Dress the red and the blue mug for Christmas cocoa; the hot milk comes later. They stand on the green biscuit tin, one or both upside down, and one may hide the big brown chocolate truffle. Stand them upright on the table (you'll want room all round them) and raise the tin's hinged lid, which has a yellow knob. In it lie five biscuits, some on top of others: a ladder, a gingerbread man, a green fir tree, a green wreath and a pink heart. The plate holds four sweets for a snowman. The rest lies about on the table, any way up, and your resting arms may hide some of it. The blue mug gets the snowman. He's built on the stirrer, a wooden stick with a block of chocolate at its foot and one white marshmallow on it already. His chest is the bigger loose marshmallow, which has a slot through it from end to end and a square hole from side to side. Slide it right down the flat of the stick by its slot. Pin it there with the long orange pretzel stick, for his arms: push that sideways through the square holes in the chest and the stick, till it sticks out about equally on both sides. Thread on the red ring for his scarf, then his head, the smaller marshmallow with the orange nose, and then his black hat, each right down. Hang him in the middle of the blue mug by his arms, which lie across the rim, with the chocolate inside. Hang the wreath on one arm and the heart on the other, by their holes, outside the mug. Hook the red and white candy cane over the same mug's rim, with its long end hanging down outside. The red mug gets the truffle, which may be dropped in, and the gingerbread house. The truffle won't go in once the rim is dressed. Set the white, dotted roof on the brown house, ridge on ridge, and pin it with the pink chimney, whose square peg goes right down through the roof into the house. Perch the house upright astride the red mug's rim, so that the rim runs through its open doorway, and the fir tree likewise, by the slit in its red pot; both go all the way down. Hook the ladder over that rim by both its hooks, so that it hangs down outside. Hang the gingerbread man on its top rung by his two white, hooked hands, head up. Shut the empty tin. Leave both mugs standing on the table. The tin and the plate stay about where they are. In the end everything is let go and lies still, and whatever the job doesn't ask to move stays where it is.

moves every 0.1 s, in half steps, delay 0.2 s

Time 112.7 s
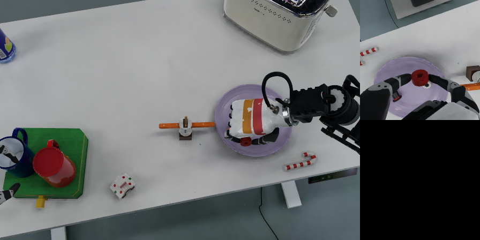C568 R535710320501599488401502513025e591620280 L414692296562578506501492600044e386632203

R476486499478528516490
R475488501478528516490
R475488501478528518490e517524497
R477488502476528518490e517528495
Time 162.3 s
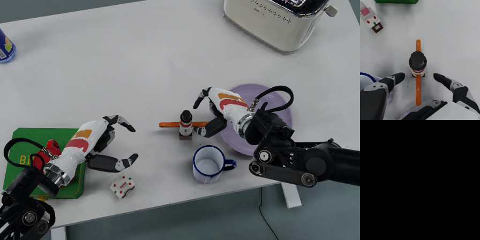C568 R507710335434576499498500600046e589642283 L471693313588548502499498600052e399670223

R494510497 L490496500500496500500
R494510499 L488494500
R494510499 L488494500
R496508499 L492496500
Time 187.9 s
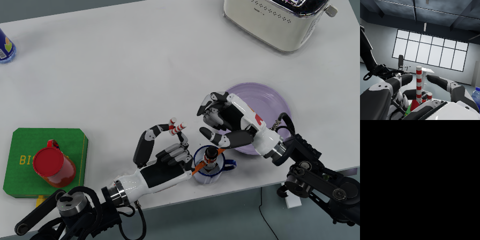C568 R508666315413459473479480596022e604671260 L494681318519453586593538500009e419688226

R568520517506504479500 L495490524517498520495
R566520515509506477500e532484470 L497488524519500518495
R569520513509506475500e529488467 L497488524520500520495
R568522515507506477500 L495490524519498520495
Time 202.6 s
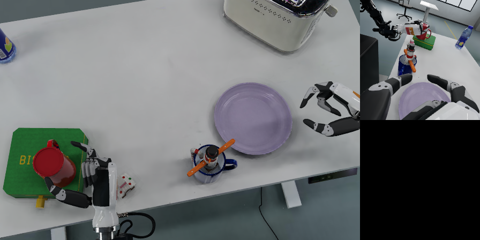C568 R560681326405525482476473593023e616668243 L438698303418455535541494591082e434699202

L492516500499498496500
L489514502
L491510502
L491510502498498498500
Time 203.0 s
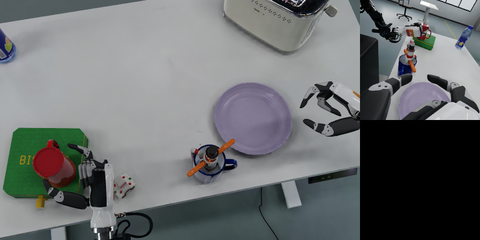C568 R560681326405525482476473593023e616668243 L435701303417456533540494592082e436699202

L491508502
L493508503
L495506503
L497502504
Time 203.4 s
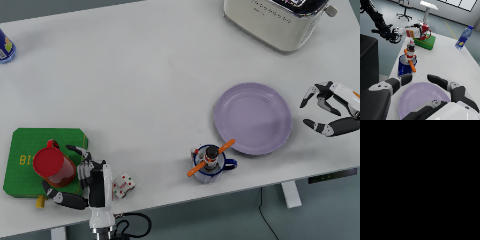C568 R560681326405525482476473593023e616668243 L434703303416457533539494592082e437699202

L497500504
L496500501
L496500501
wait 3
L493514503
L487526506
L489528506498500500500
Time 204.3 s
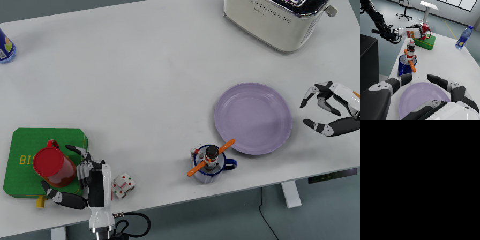C568 R560681326405525482476473593023e616668243 L433704303416457533539494592082e437699202

L493522505
L495516503
L497514504500500498493
L497512504500500498493
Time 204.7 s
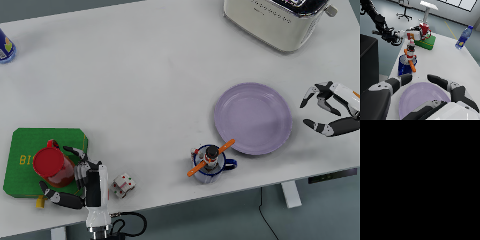C568 R560681326405525482476473593023e616668243 L431709304416458533539495592082e438700204

L498510502
L498510502
L498510502
L498510502e495498513
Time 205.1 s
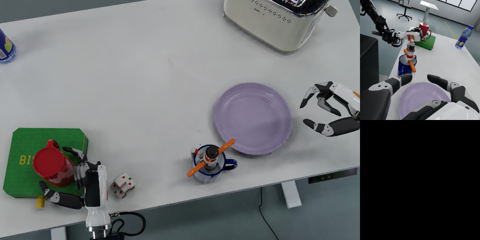C568 R560681326405525482476473593023e616668243 L430711304415458533539494592082e439700205

L500506502500500500491e492498511
L500500502502500502491
L500498500502500502460
L500500500500500502460
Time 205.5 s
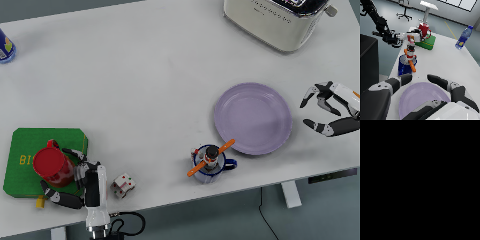C568 R560681326405525482476473593023e616668243 L429713305415459533538494592075e438700206

L500500500500500500460
L502500500500500500460
L502500500500500500460
hold
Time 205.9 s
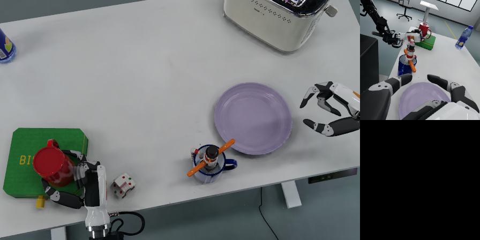C568 R560681326405525482476473593023e616668243 L429713305415458533538494592069e438700207

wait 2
L500474500
L500448500
L498422500502502502490
L498414500501502504490
L504428509505512517490
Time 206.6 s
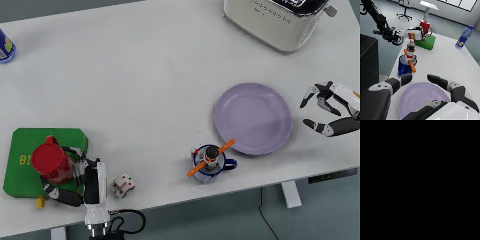C568 R560681326405525482476473593023e616668243 L430706305415459533539494592069e434699205

L515448519507522528490e467488500
L517464526508526532490e472490507
L520474524508526530490
L520478522508524532490
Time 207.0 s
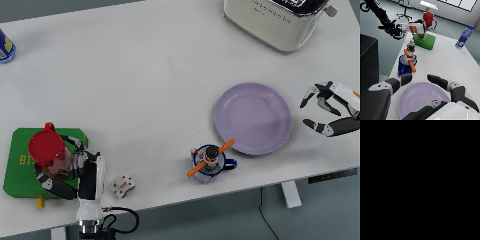C568 R560681326405525482476473593024e616668243 L433693308425447540549497587069e426696204

L525478519508524534490
L529478516506524534490
L532480512506522534490
L535480507508522534490
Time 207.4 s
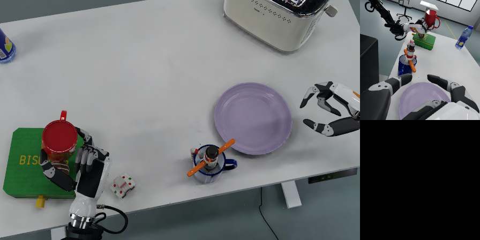C568 R560681326405525482476473593024e616668243 L438689312447430548563505577069e421693208

L538482505507520536490
L538484501507520536490
L538486501507518536490
L541488498507518536490
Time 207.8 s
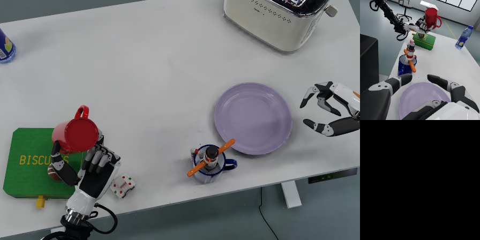C568 R560681326405525482476473593024e616668243 L447685313474418551572519567069e415690211

L544490496507516536490
L544490494507516538490
L544492492507514538490
L542494492507514536490
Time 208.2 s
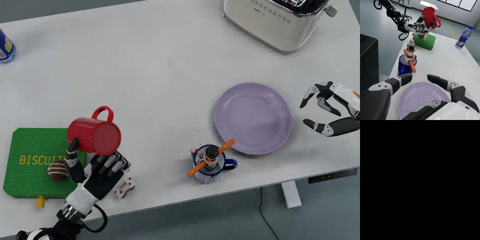C568 R560681326405525482476473593024e616668243 L457684312502413549573535559069e410685215

L543496490507512536490
L523494496506506522490
L519496496504506519490
L524502494506508524490
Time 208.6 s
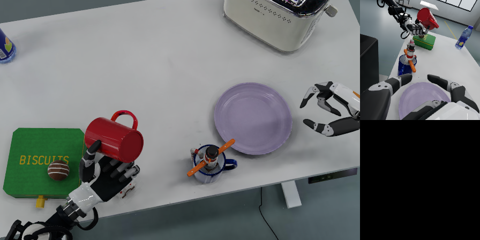C568 R560681326405525482476473593024e616668243 L465684310528414544568550554069e406681217

L524500494506506522490
L513498498504502513490
L513498496502502511490
L513502496504504513490
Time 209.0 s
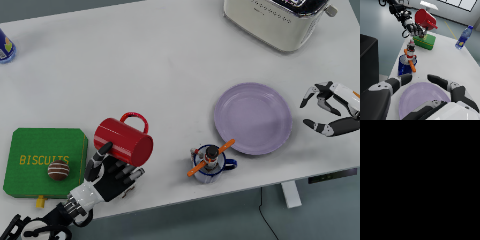C568 R560681326405525482476473593024e616668243 L470684309541418539562557553069e404679218

L511500496504504513490
L509500498502502511490
L509500498502502511490
L511502498502502511490
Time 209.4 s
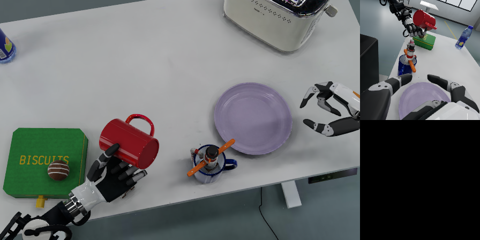C568 R560681326405525482476473593024e616668243 L472684308549421537559561553069e403678219

L509500498504502509490
L506500499503502505490
hold
hold
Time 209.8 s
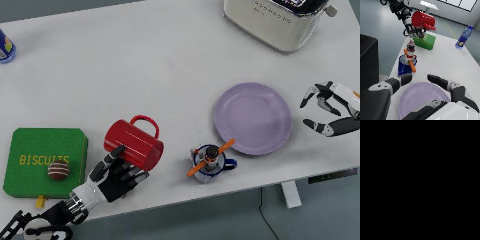C568 R560681326405525482476473593024e616668243 L474685308554424535556564553069e403677220

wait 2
L515504495505502517490
L528508491508504534490
L528506491511504537490
L526506493513502537490
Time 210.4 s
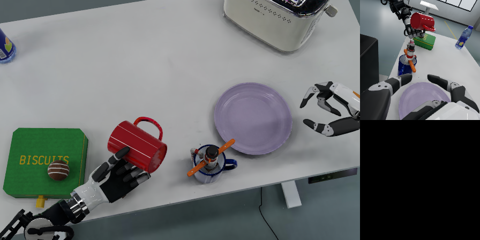C568 R560681326405525482476473593024e616668243 L477686307561428533551568554069e402676220

L523510496513502537490
L523510498513502537490
L518510501515500538490
L516510503515500538490
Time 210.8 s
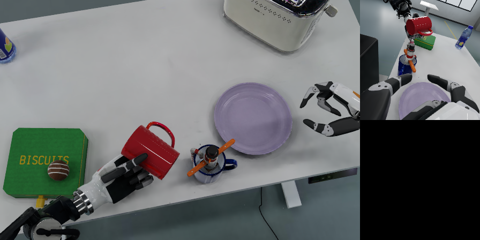C568 R560681326405525482476473593024e616668243 L482689306580445526532574559069e400672223

L511512506515498538490
L511512508515498538490
L506512509517498536490
L504512513517500536490e507496518
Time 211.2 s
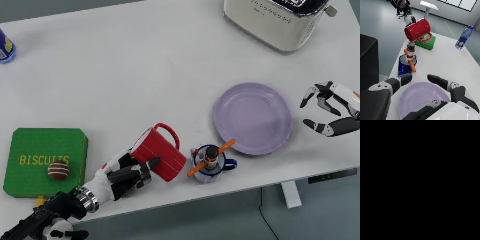C568 R560681326405525482476473593024e616668243 L485693306592467522510574566069e400669226

L501516516518498534490e509498518
L500518518518496534490
L496518522520498534490
L491514527520498534490
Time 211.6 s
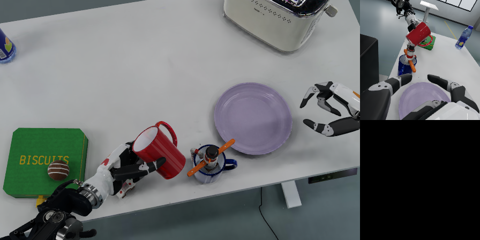C568 R560681326405525482476473593024e616668243 L485698309597491521490566575069e401667230

L484518531520496534490
L483518533522496533490
L479522537522496533490e516510513
L474524540522496533490e517516509
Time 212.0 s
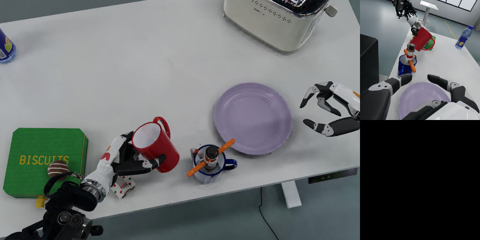C568 R560681326405525482476473593024e616668243 L483703314597513523474550583069e402665235

L470530541520494532490
L468532541522494533490
L464528548524496531490
L464528548523496529490e522526502
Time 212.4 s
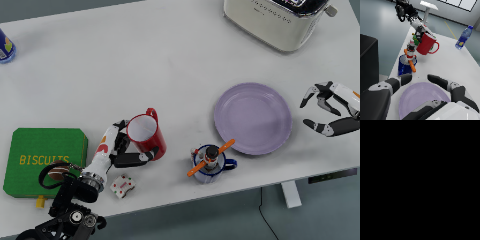C568 R560681326405525482476473593024e616668243 L477708321590532529462528588069e405667237

L478516530515496517490e518530493
L490534508504496509490
L493540507503498507490
L490538510505498507490
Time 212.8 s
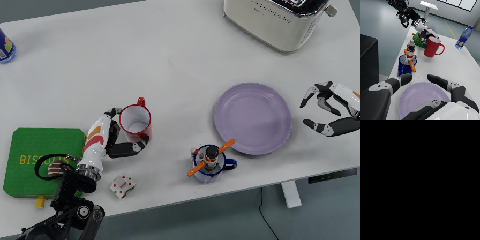C568 R560681326405525482476473593024e616668243 L471713329583543536457509590069e409671238

L495526505503500505490e518534483
L498522502e516536479
L501532494
L501522496
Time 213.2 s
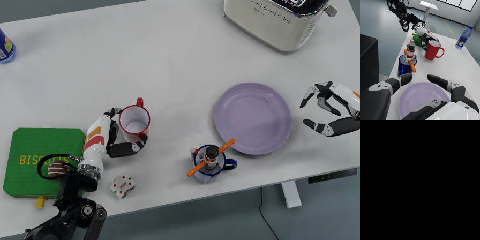C568 R560681326405525482476473593024e616668243 L470718331581545538456504590069e412675237

L500510500
L500510500e513522486
L500512500e514524482
L501520494
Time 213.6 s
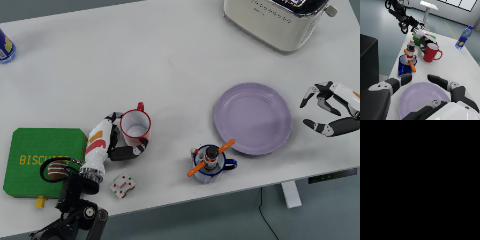C568 R560681326405525482476473593024e616668243 L470722331581545537456504590069e414678236

L500512498
L500506502
L500506500
Le508514489
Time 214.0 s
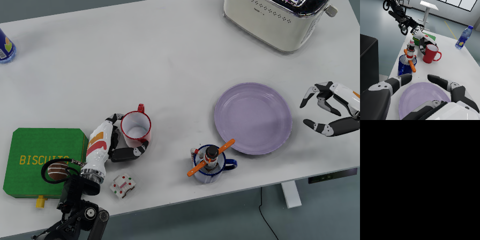C568 R560681326405525482476473593024e616668243 L470724330581545537456505590069e415681234

Le506512489
L501506496498498500520
L498504500500498500520
L498504500500500500516
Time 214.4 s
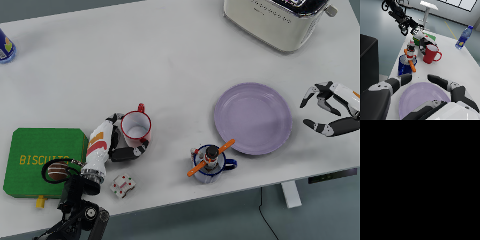C568 R560681326405525482476473593024e616668243 L470724331581545538456504590069e416683233

L498500500500500500505
hold
hold
hold
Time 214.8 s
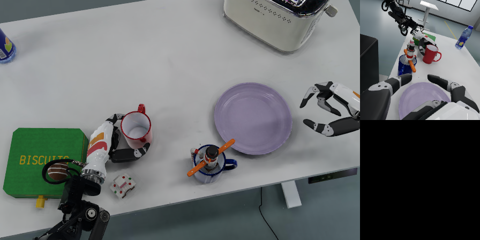C568 R560681326405525482476473593024e616668243 L470725330581545537456505590077e416683232

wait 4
L493484497500500500508
L485468493500500500508
L472444488500500500506
L462428484
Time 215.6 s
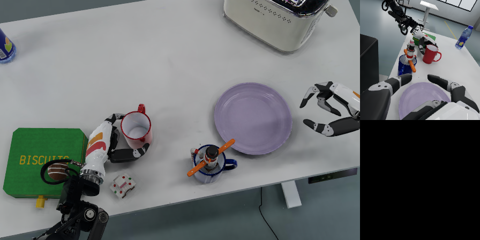C568 R560681326405525482476473593024e616668243 L469723330581545538456505590080e415682232

L449428478497504506500e445466467
L442440472494510511500e444458465
L437464465491512515495
L433472467491514517495
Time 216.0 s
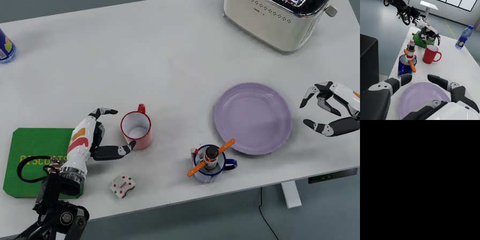C568 R560681326405525482476473593024e616668243 L462709326581547535458505590081e405675228

L445478477493510515500
L443484477493512515495
L439488470489516516495
L443488477493510515500
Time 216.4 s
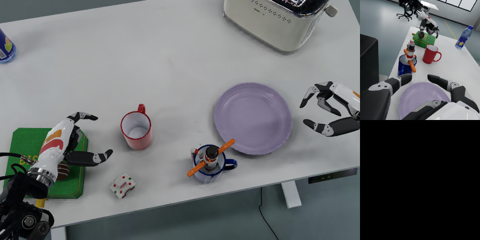C568 R560681326405525482476473593024e616668243 L451705320579557524466507594081e396666222

L443492479493510515495
L443498470489516516495
L445498477493510515500
L449502480493508513500
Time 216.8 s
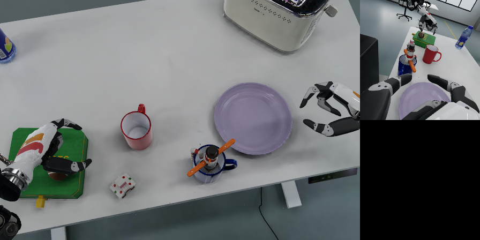C568 R560681326405525482476473593024e616668243 L441704314574566512475511596075e391658218

L454510475491512513495
L453510479494510511495
L466508485494506509500
L476512489495504507500
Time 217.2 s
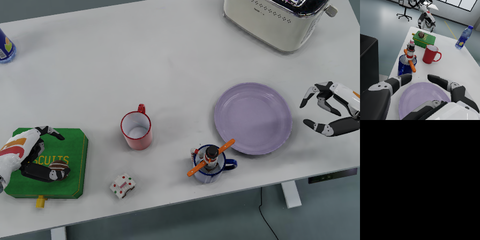C568 R560681326405525482476473593024e616668243 L431704310569573503481514597071e389652215

L485514491497504506495
L487516491497504504495
L491516492
L491514494498502502500
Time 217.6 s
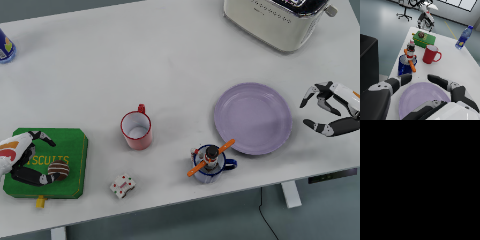C568 R560681326405525482476473593024e616668243 L426707308565576499484516597066e388650214

L493512493497502504500
L495510493
L497510495498504502500
L495512495
